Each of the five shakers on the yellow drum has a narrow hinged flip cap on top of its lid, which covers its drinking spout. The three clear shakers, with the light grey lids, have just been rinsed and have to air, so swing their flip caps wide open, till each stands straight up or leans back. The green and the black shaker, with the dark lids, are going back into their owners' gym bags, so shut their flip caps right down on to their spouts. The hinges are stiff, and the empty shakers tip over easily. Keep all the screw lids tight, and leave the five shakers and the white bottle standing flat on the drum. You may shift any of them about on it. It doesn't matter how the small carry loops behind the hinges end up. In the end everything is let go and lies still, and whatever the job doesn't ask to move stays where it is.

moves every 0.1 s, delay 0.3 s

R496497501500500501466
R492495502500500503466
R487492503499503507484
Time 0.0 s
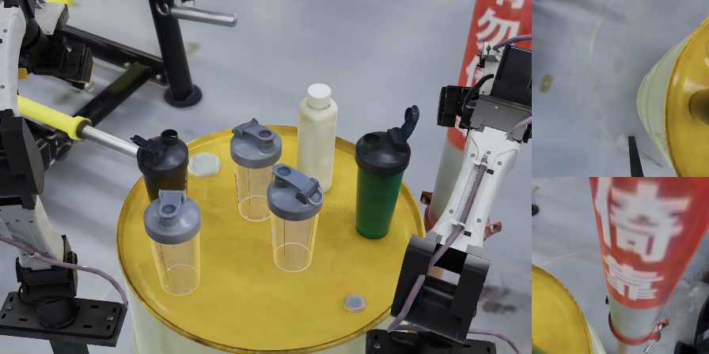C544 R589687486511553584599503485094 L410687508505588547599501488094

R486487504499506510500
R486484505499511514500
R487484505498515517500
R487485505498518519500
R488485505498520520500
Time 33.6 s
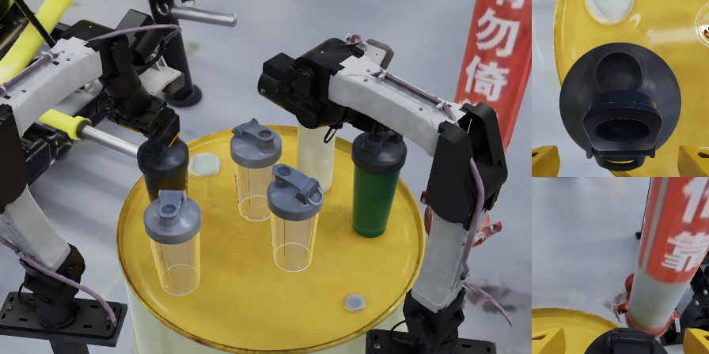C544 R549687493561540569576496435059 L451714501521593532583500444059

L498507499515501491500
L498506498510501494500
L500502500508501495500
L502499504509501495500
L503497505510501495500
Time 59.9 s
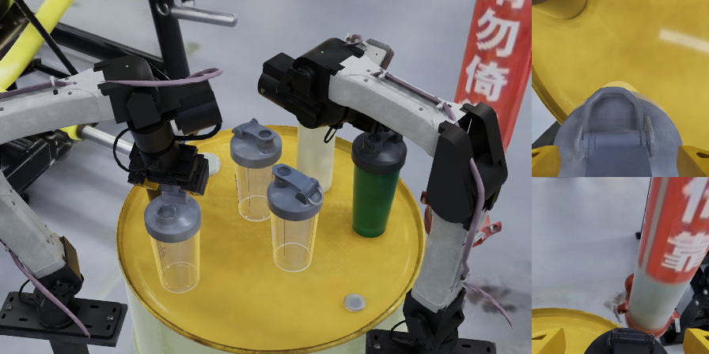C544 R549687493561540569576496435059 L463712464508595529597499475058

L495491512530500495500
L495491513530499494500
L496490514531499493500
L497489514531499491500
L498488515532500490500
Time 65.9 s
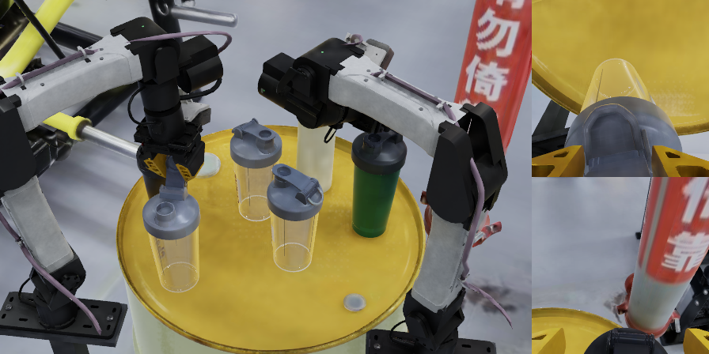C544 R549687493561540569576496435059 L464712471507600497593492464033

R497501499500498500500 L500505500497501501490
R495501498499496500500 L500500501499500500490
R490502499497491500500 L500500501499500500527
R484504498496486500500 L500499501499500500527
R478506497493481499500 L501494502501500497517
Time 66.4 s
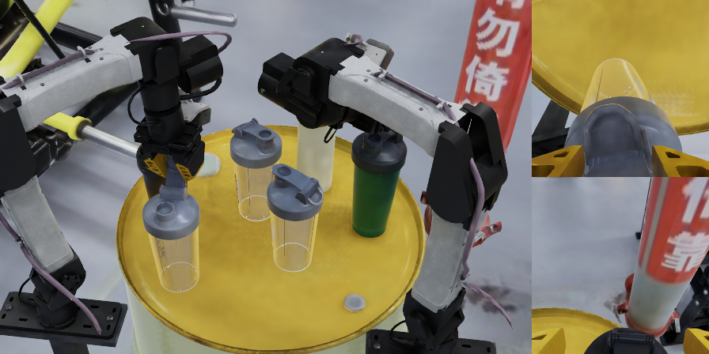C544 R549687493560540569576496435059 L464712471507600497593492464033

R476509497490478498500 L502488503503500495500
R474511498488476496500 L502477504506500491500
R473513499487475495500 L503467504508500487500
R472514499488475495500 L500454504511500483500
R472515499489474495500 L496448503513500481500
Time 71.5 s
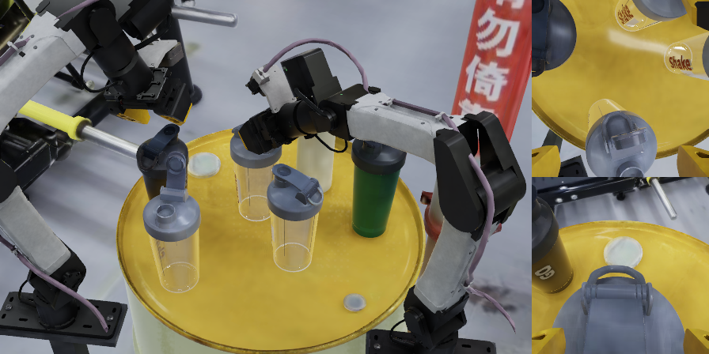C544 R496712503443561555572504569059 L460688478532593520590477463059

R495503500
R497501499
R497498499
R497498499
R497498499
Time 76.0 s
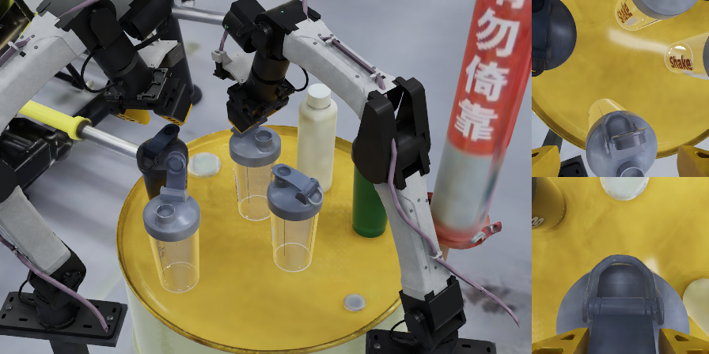C544 R493712505476595521573503568034 L460688478532593520590477463059

R502508498498500498490
R502508499
R501508499
R501508499
R501508499
R502508499
R502508499
R502508499
R501504499499500499490
R500500500500500500490
R500500501500500500527
R500500500500500500527
R505494496502500502517
R509478491505500505500
R510469490511501511500
R511467489515501515500
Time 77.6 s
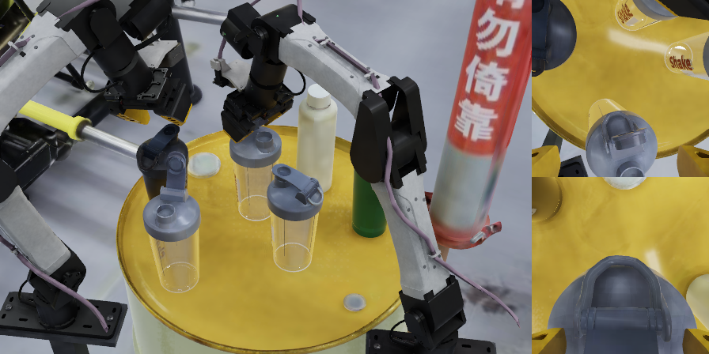C544 R494717505479596517573503568059 L460688478532593520590477463059

R509469491518501518500
R508470492519501520500
R504472495520500521500
R503474496520500521500
R501476500520500521500
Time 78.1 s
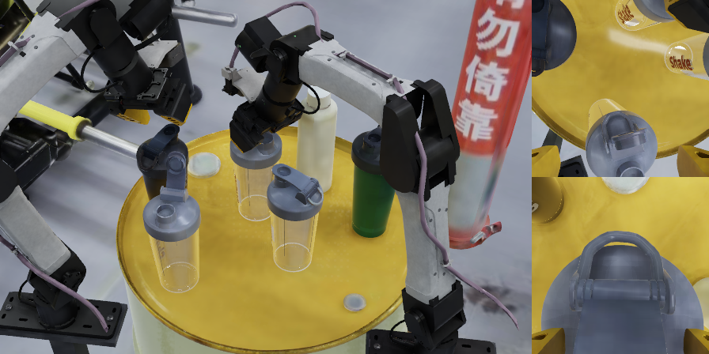C544 R496718502470591529573503568059 L460688478532593520590477463059

R499478502519500520500
R500479501513500515500
R501478500509500511500
R499476502509500511500
R497475504510500512500
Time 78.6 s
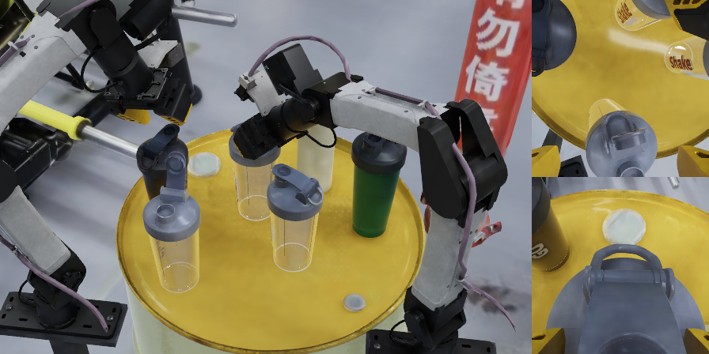C544 R495717503451572550572502569059 L460688478532593520590477463059

R497474504510500512500
R499474503508500510500
R501475501506500508500
R502475499504500507500
R502475499504500507500
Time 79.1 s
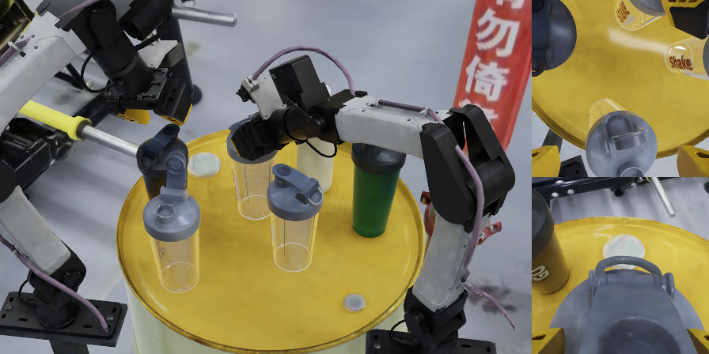C544 R493716505445562556572501570059 L460688478532593520590477463059

R502475499504500507500
R502475499504500507500
R501476500504500506500
R499477500504500506500
R498483501503500504500
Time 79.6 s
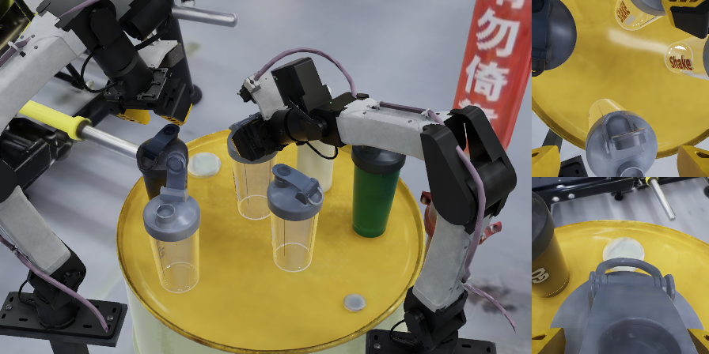C544 R493716505444561556572502570059 L460688478532593520590477463059

R498490501
R499495502
R499495502
R499495502
R499495502
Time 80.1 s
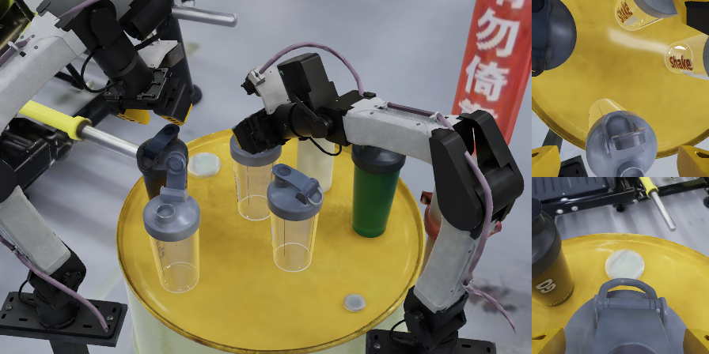C544 R494711504441557558572503570059 L460688478532593520590477463059

R499495502
R499496502
R499497501
hold
hold
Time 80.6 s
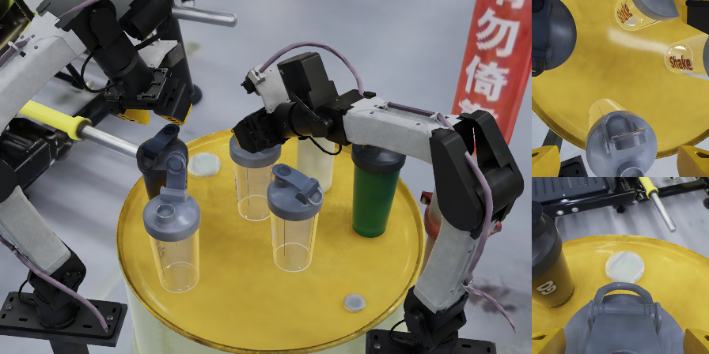C544 R493711505441556558572503570059 L460688478532593520590477463059

hold
hold
hold
R500501500500500500466
R500501500500500500466
R500501500500500500484
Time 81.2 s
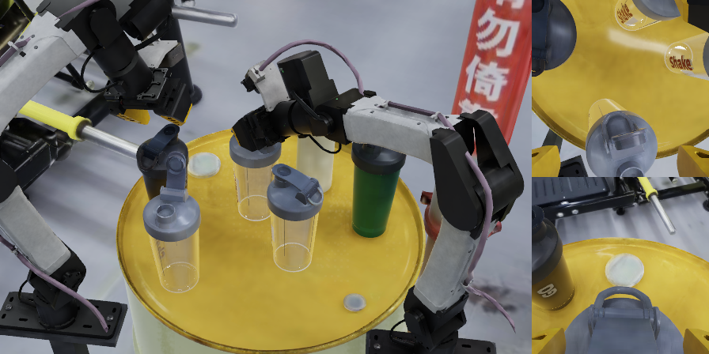C544 R493710505441556558572503570059 L460688478532593520590477463059

R500502500500500500494
R500506501498500498494
R500510501496500497494
R499509502493500494504
R498508503491500491500
R497507503488500489500
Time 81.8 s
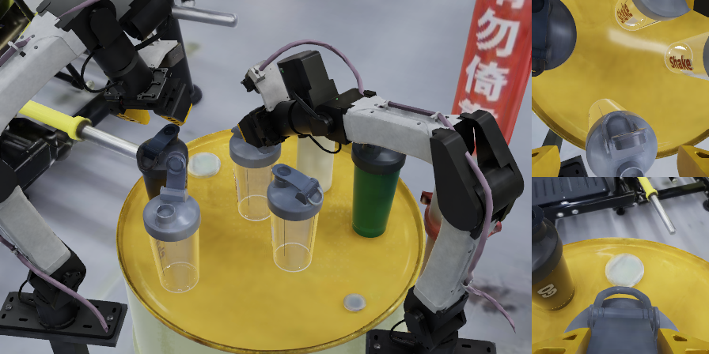C544 R493710505441556558572503570032 L460688478532593520590477463059

R497507504487500487500
R497507505487500487500
R496508506488500487500
R496508505488500487500
R496508505488499487500
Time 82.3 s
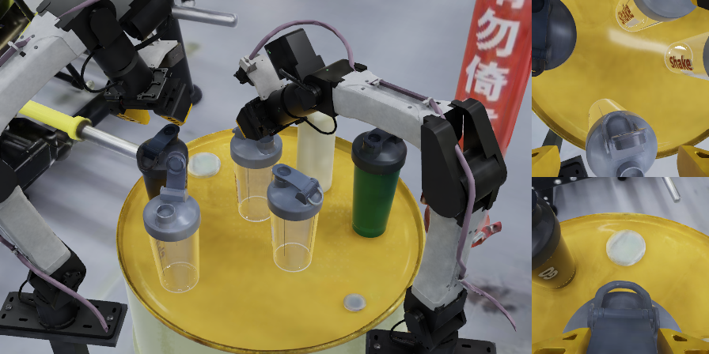C544 R493710505449571548572505569032 L460688478532593520590477463059

R495508505489499487500
R495508505490499488500
R495509504491499488500
R495509503491499489500
R495509503493499490500
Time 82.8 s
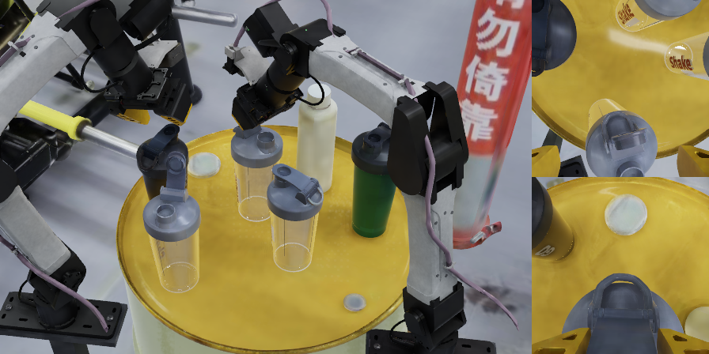C544 R493709506462586534573506568032 L460688478532593520590477463059

R495509503494499491500
R497509502497499493500
R497509502499499496500
R498509500499499496500
R499509500499499497500
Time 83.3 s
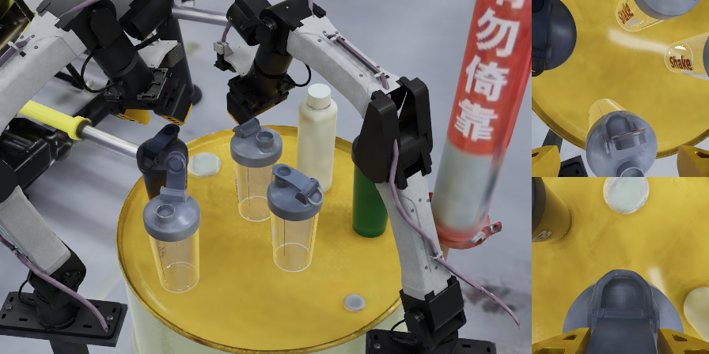C544 R492709507472593523574506567032 L460688478532593520590477463059

R498509500499499497500
R499509499499499497500
R499508499499499497500
R500508500
R501508500
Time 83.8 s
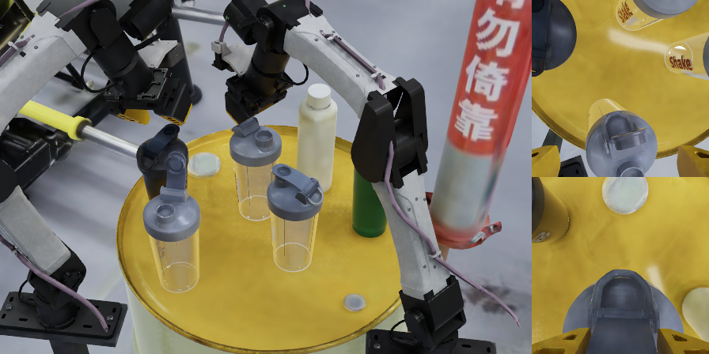C544 R492710507473593523574505567032 L460688478532593520590477463059

R502508500
R502508499
R502508499
R502507499
R502507499
R501507499
R501507500
R501507500
R501507500
R501507500
R501507499
R501503500499500499500
R500500500500500500500
R500499501500500500528
R500499501500500500528
R503492496502500502516
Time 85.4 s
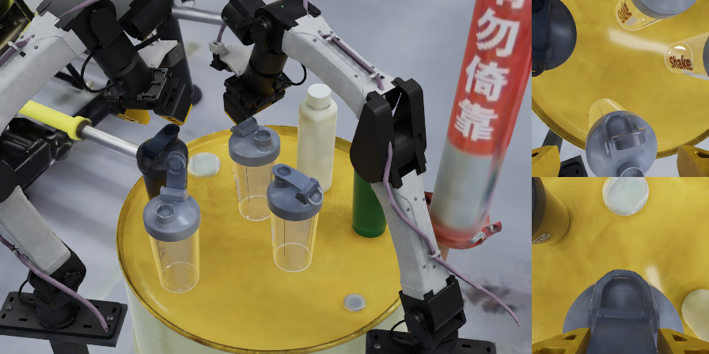C544 R491710508473593524573504568032 L460688478532593520590477463059

R507477491505500506500
R508468489510500511500
R508458489515501516500
R507457489518501519500
R506461490518501519500
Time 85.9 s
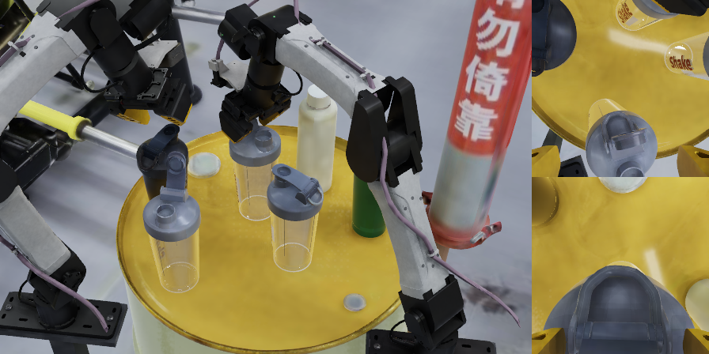C544 R493718506479596519573503568059 L460688478532593520590477463059

R505468492517501519500
R504473493517500519500
R502476495516500519500
R501476495516500519500
R498475498517500520500
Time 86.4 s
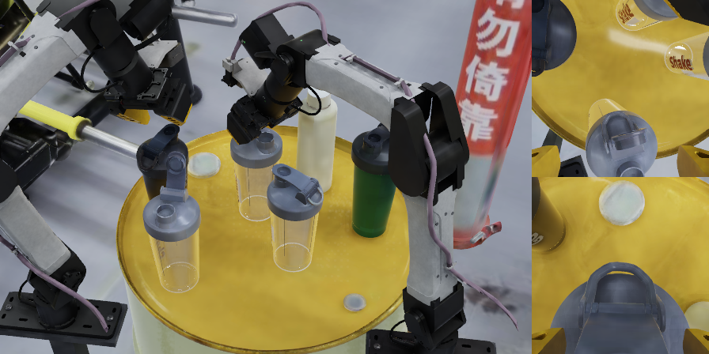C544 R494715505463585537573501568059 L460688478532593520590477463059

R497475498516500519500
R498474497512500516500
R498470498509500514500
R498469500509500514500
R496467501510500514500
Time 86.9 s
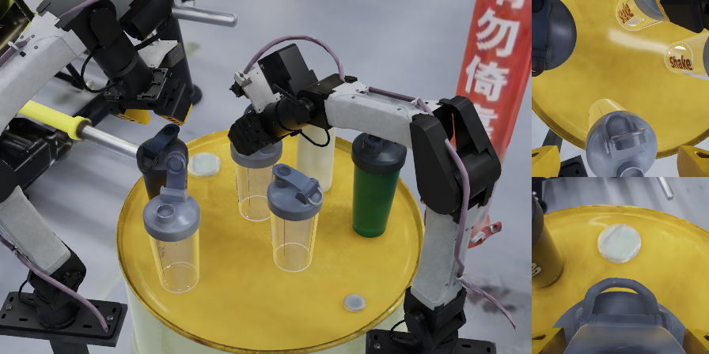C544 R492717507450569553573500568059 L460688478532593520590477463059

R496465500510499514500
R498465499508499512500
R500465498506499511500
R500465496505499510500
R500464496505499510500
